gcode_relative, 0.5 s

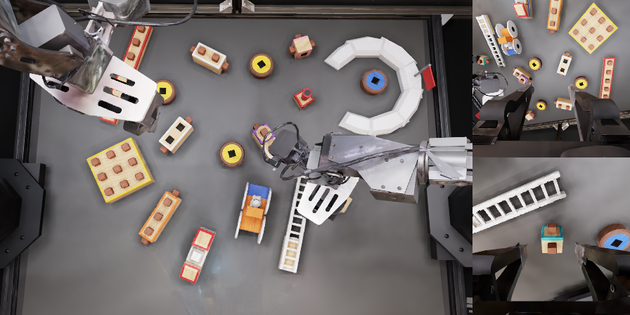R 30 -181 68, -13 -20 -97, 83 -56 0, 55. L 123 133 261, -4 -22 -97, 39 90 -22, 49. Camera 3 0 712, 14 0 -99, 0 -100 0

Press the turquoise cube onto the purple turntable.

T1 G91 G1 X-3.1 Y-4.7 Z-22.8 A0.0 B0.0 C0.0 S56.1
T2 G91 G1 X0.0 Y0.0 Z0.0 A0.0 B0.0 C0.0 S50.4
